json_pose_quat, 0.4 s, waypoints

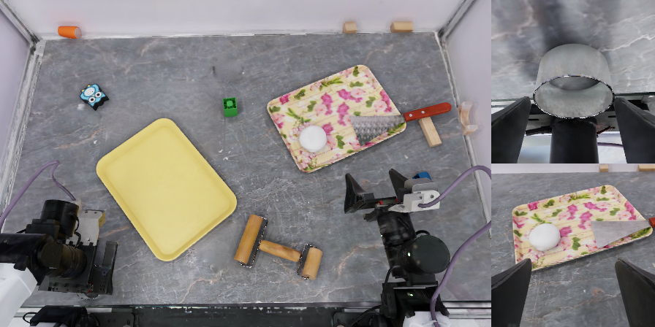R 291 -281 138, 99 13 -2, 13 -99 -6, 85. L 88 302 37, -2 -1 -100, -7 -100 1, 84. Camera 64 -39 817, 35 2 -94, 0 -100 -2
{"right": {"position": [0.291, -0.281, 0.138], "rotation": [0.065, -0.712, -0.026, -0.699], "gripper": 0.085}, "left": {"position": [0.088, 0.302, 0.037], "rotation": [0.004, 0.999, -0.034, -0.011], "gripper": 0.084}}

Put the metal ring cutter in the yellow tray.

{"left": {"position": [0.094, 0.301, 0.027], "rotation": [0.003, 1.000, -0.030, -0.001]}}
